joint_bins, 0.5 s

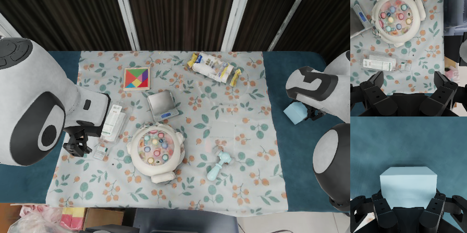R joints -9 34 -9 -109 8 143 -15, 603 -438 43, 0 0 -100, -79 -61 0, 62. L joints 1 -42 -1 -154 0 112 46, 325 253 301, 0 1 -100, -100 0 0, 85. Camera 159 -7 857, 40 7 -91, 13 -99 -2

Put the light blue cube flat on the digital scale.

146 103 129 114 121 119 150 64 128 128 128 128 128 128 128 255
